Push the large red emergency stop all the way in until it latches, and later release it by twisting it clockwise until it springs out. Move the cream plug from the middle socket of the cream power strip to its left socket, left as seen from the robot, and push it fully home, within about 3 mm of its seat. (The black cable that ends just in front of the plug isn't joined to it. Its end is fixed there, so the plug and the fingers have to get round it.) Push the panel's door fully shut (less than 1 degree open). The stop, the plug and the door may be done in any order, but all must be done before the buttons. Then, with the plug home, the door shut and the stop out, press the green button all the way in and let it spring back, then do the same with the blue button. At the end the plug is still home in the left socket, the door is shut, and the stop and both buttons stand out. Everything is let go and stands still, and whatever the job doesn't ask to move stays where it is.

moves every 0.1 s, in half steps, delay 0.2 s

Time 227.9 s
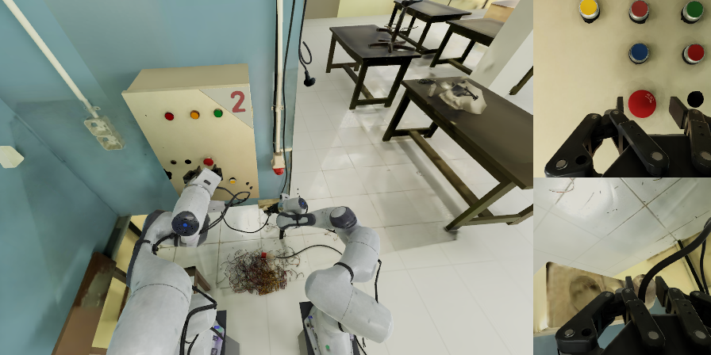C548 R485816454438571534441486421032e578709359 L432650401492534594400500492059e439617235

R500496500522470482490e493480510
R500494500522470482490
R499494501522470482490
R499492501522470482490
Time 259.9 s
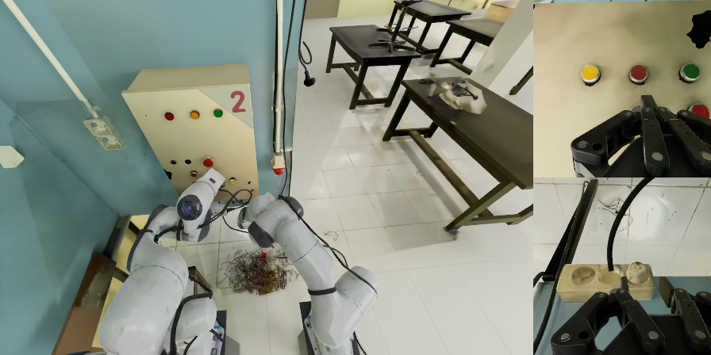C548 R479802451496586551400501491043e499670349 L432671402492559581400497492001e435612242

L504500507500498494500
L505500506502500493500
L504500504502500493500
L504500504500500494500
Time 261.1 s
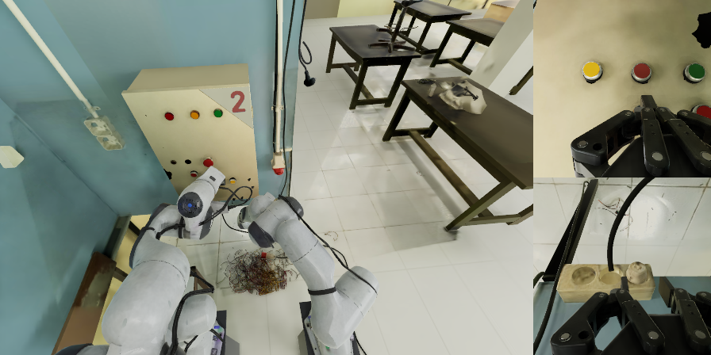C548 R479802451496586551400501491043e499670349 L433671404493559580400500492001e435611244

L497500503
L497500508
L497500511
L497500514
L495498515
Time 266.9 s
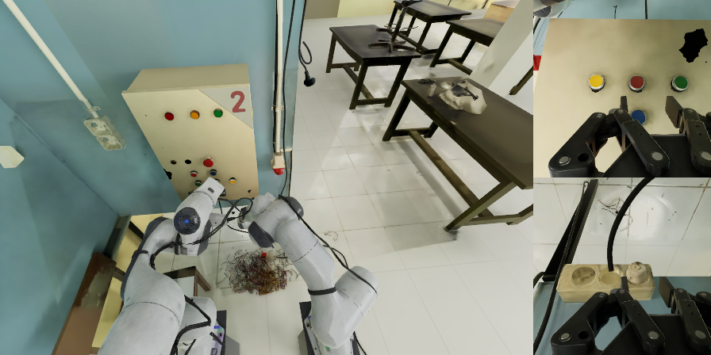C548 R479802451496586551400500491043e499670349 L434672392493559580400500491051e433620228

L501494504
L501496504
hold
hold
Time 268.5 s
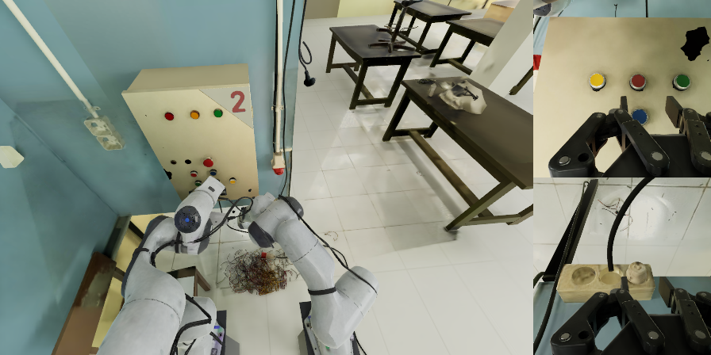C548 R479802451496586551400500491043e499670349 L434671393493559580400500492051e433619229

hold
hold
hold
hold
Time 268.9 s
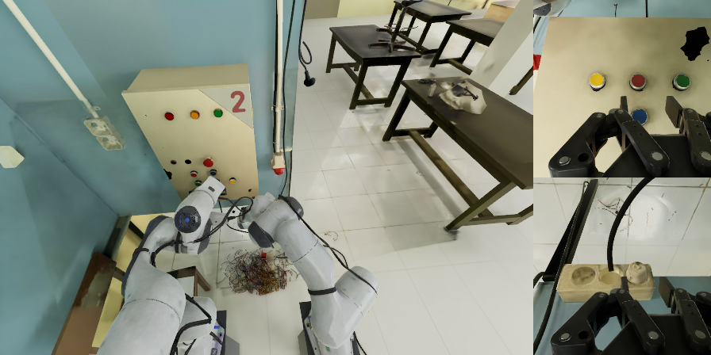C548 R479802451496586551400500491043e499670349 L434671393493559580400500492051e433619229

done
